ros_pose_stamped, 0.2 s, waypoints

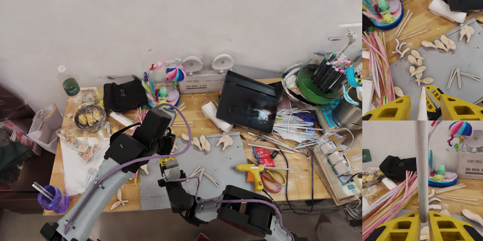R 321 82 129, 98 22 -1, 22 -98 0, 7. L 327 82 311, 56 -26 -79, -42 -91 0, 29. Camera -49 50 1061, 50 -3 -87, -6 -100 0
right_pose: {position: {x: 0.3210, y: 0.0823, z: 0.1288}, orientation: {x: -0.708, y: -0.081, z: -0.698, w: 0.076}}
right_gripper: {position: 0.0069}
left_pose: {position: {x: 0.3267, y: 0.0819, z: 0.3113}, orientation: {x: 0.924, y: -0.202, z: 0.317, w: 0.071}}
left_gripper: {position: 0.0288}

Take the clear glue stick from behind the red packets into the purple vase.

right_pose: {position: {x: 0.3219, y: 0.0811, z: 0.1288}, orientation: {x: -0.708, y: -0.077, z: -0.698, w: 0.075}}
right_gripper: {position: 0.0000}
left_pose: {position: {x: 0.3269, y: 0.0831, z: 0.3103}, orientation: {x: 0.924, y: -0.202, z: 0.317, w: 0.071}}
left_gripper: {position: 0.0000}
